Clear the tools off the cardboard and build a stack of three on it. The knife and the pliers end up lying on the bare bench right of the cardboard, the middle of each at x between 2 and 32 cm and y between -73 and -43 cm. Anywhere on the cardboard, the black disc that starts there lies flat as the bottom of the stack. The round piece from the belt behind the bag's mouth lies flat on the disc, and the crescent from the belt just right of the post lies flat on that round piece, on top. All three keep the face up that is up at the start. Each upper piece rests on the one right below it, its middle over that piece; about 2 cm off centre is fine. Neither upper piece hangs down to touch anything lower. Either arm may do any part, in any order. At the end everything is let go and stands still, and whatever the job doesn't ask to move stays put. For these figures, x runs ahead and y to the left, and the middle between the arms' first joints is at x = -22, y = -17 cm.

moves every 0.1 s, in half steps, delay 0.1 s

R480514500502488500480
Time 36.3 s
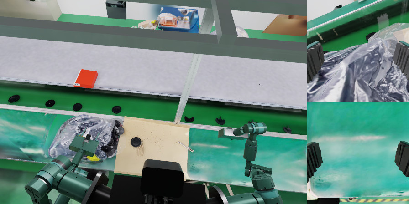C557 R630781362501597524599502489080e644759300 L402778370510536593592531478080e383757231

R462528498504476500480
R431548495504462500488
R409562495506450499500
R399568496508442501500
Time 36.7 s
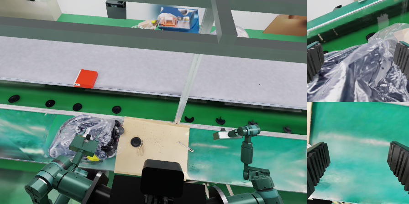C557 R619788363495596527599502511063e642762297 L402778370510536593592531478080e383757231

R397570497508442501500
R395572495508442501500
R395572493508442501500e498506480
R397570493508440501500e499502492
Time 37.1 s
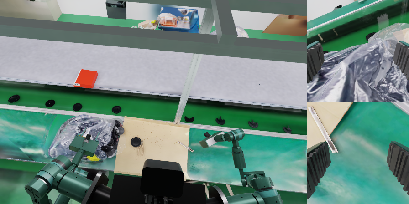C557 R596802364481594529585501553062e639766290 L402778370510536593592531478080e383757231

R397570495508434501500
R409562495504456502500
R421552494502480502500
R443538496502492500500
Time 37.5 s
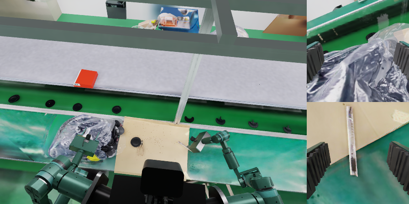C557 R574817363470592524559498581062e635767289 L402778370510536593592531478080e383757231

R461528496
R481514496
R498504496
R504502496
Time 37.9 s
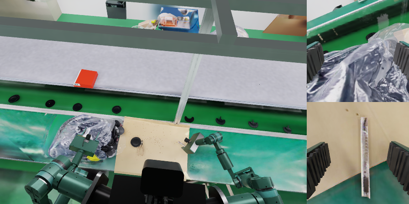C557 R568821363469592524558498581062e630768289 L402778370510536593592531478080e383757231

R504502496
R504502496
R504502496
hold
R508520503500498500475
R517538508500498500475
R517544506500498500483
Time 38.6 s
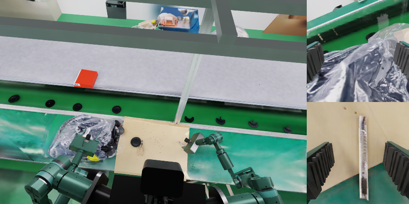C557 R569823364469592524557498582048e630768289 L402778370510536593592531478080e383757231

R511542505500498500494
R506522501
R502504500
hold
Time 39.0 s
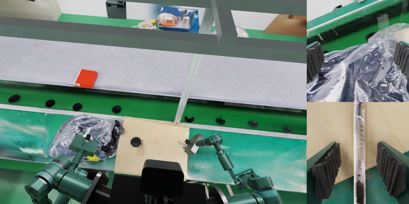C557 R571830364469592523557498582038e631768288 L402778370510536593592531478080e383757231

hold
R500506500
R500510502
R500510502
R500508500
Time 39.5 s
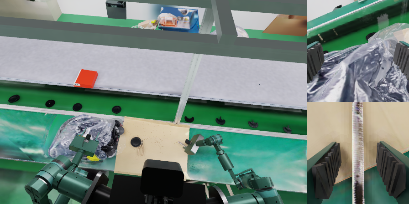C557 R571831365469592524557498582038e631768288 L402778370510536593592531478080e383757231

R500504500500500500463
R500502500500500500463
R500500500500500500472
R500500500500500500484
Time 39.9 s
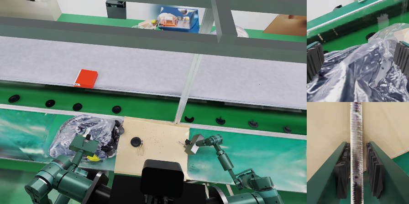C557 R572832365469592524557498582013e631768288 L402778370510536593592531478080e383757231

R498500500500500500488
R500500500500500500488
R500500500500500500488
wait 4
R506478499
R514454499
R552458497498526500490
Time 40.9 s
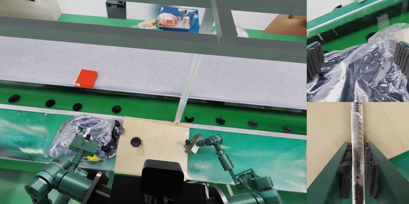C557 R572827364469592523556498583013e633769286 L402778370510536593592531478080e383757231

R588470493498552500490
R613492484496564498490
R623502485496570500490
R627508483496574500490
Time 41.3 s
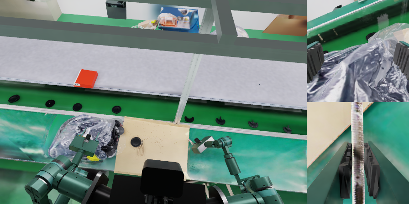C557 R594823363481593533587501548013e637770278 L402778370510536593592531478080e383757231

R627508483496574498490
R607518487498556498490
R581528489498538500490
R553542490498522500490
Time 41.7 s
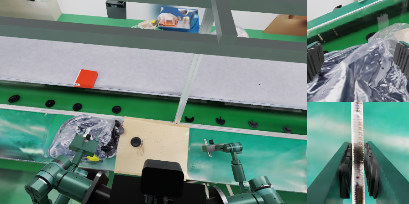C557 R617827360497594535600501507013e638772269 L402778370510536593592531478080e383757231

R532550495
R514538497
R504522500
R500510500502500500520
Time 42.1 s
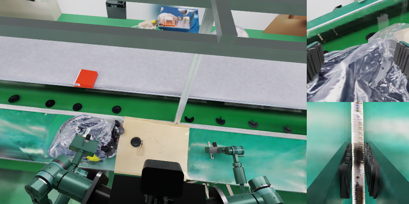C557 R622835359499594535600500503013e638772265 L402778370510536593592531478080e383757231

R500504500500500500520
R500500500500500500515
hold
hold
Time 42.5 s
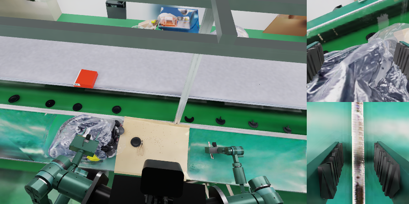C557 R622835360498593535600501503033e638772265 L402778370510536593592531478080e384757231

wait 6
R500480500 L526504497490498499493
R500458500 L552508497481496496493
R500438500 L590508499471492493500
R502426500 L616514496459490494500
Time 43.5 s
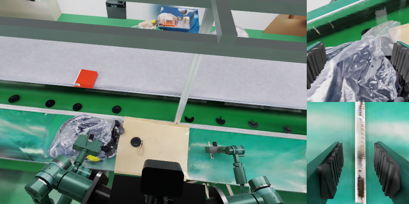C557 R621830359498594535600500504033e639772266 L410780369508546588593527477074e389761237

R500440502 L632508494457490490500e613564639
R500458502 L634508492457488490500e620542648
R500480500 L630510492457488492500
R500494500 L636508494457490490500
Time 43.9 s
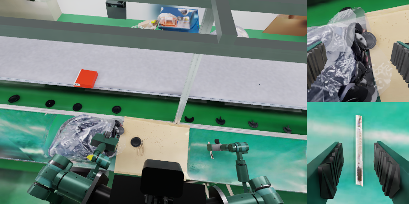C557 R621818360498593536600500504033e641771269 L441784367504575566597513479074e417770267

L632520490453488489500e606478634
L629530487447486489500e564476646
L607556481470494497500
Re510496503 L592576476494500499500
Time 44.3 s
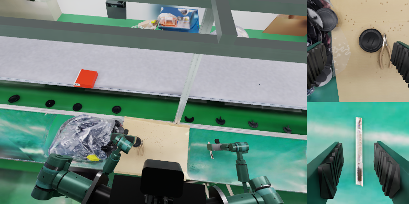C557 R621818359498593536600500504033e641771270 L464790364505591541599501485074e435768287

Re512496503 L569602467e470514461
L555614464e458516468
L540610464
L535594468
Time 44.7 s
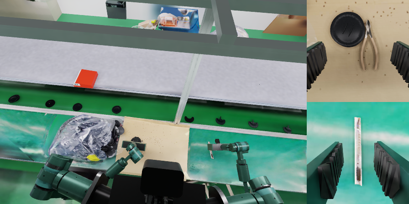C557 R622818359498593536600500504033e642770270 L480814356506592539599500485074e430769282

L528570477e476508504
L519546486e474508523
L506522495
L502506498
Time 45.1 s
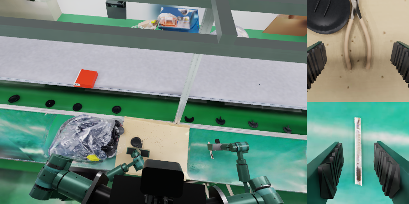C557 R622818359498593536600500504033e642770270 L484825352505592539599501484074e427771281

hold
hold
L499510510500496500489
L498518520500490500489
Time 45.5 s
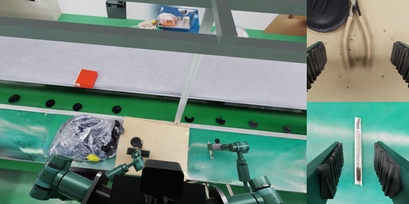C557 R622818359498593536600500504033e642770270 L484825353505592539599501485071e426771282

L500520518500492500495e488502537
L499520512500496500500e478504542
L497512508
L498504502
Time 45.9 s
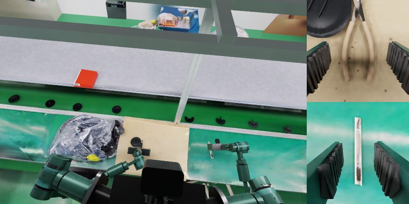C557 R622818359498593536600500504033e642770270 L484830356503592539599501490064e425771287

hold
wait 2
L502506500
L502512498
L500512498
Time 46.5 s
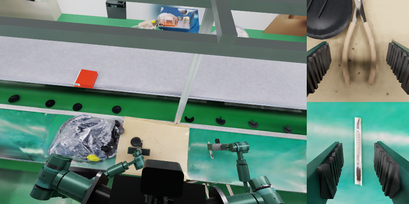C557 R622818359498593536600500504033e642770270 L484830356503592539599501490064e424771288

L500510498e479502526
L500506498500500500460e481502528
L496502502500500500460
L500500500500500500460
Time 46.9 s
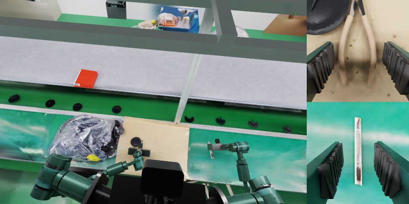C557 R622818359498593536600500504033e642770270 L484832355503592539599501490049e422771290

L500500500500500500460
L500500500500500500460
L500500500500500500460
hold
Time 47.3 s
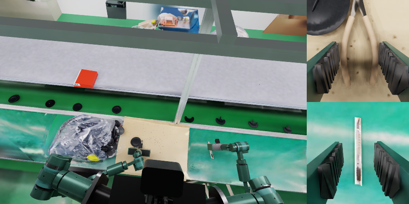C557 R622818359498593536600500504033e642770270 L484832355504592539599501490044e423771291

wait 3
L506478499
L512454501
L556458496500488500490
L595472490500476500490e594462532
L611488486500474498490e602452538
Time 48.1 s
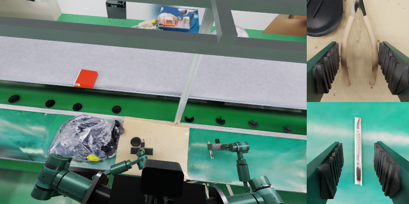C557 R622818359498593536600500504033e642770270 L492826355501592539600501497044e430768293

L604506493502476498490
L576522492500488500490
L546530499e530466553
L520528502
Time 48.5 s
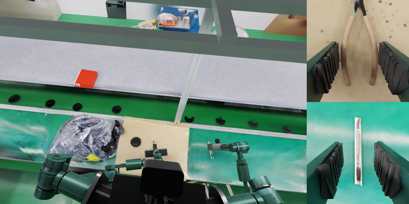C557 R622818359498593536600500504033e642770270 L511828352497592538600500510044e446759303

L506518503
L500510500502500500520
L500502500500500500520
L500500500500500500517e497498510
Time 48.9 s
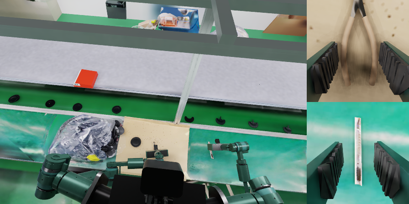C557 R622818359498593536600500504033e642770270 L512832353496592539599500510057e447757306

L500500500500500500505
hold
hold
hold
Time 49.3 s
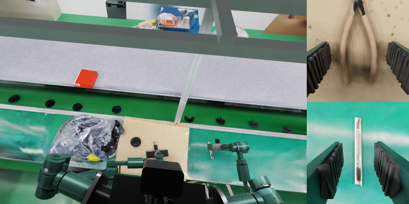C557 R622818359498593536600500504033e642770270 L512832353496592539599500510063e447756307

hold
hold
hold
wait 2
R478500500500498500540 L500476500
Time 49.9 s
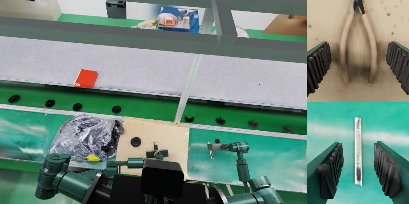C557 R622818359498593536600500504033e641770270 L512832352496592539599500510063e447756307

R454500499500498500540 L500452500
R415502497500498502532 L498420502
R391502495502498502521 L494398505e492486543
R377500495502498500510 L458418537502510500500e452500563
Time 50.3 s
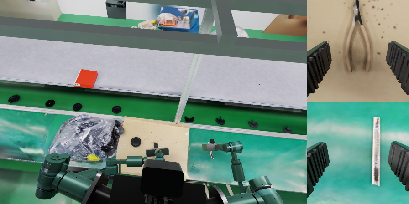C557 R606818359498593536600501505074e632772272 L512816352496592538600500510063e443756312

R375500493 L420448565502518500500
R373498495502496500500 L399462575500518502500
R373500495e421500510 L405460572500520500500
R373500495502498502500 L405460574500518500500
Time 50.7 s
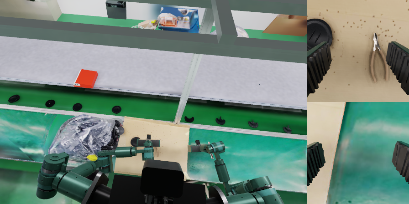C557 R580819357498593537600500507074e613773273 L494806366502592539600500494063e427757324

R373498495502496502500 L405460574500518500500
R375500493 L405458574502518500500
R375500495502498500500 L405458572502520500500
R373498495504496500500 L405458572500520500500
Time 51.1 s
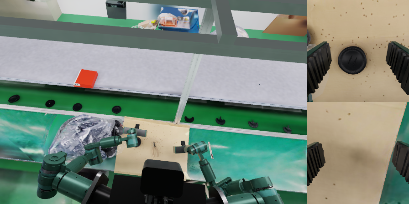C557 R557819356497593537600500508074e598771275 L476798380507592539598500482063e410756333

R373498495e432474525 L405458572500518500500
R373498495e439470536 L416462565502516500500e429480517
R375498497504496500500 L427466556502514500500e443482512
R389508496 L448478540500510500500
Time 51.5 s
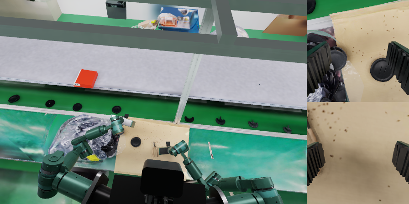C557 R530819355496592539600500510074e583766280 L458790394512592538595501468063e392751339

R407516498e454466537 L465484528500506500500
R433520497e479474544 L483490514
R460518502 L496498504
R480510500 L500500500
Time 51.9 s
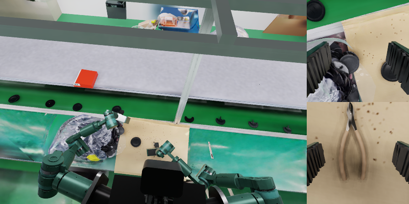C557 R512824354496592540599500511074e574759286 L451787399514592538593501464063e386749341

R494500501
hold
hold
hold
R502512500500496500490
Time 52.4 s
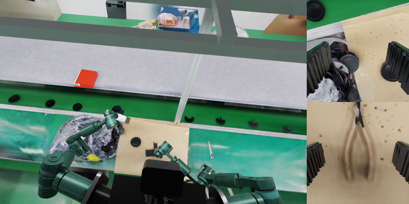C557 R511824354496592540599500511074e573759286 L451787399514592538593501464063e386749341

R502524500500494500490
R502528498500496500494
R502524498e519498526
R500512500e515496529
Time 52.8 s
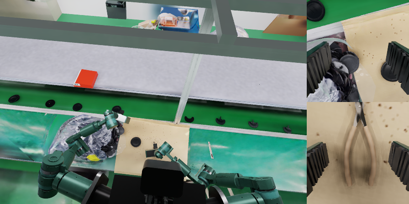C557 R511829353494592540599501514065e574759287 L451787399514592538593501464063e386749341

R503502506
hold
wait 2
R502506498
R504514498
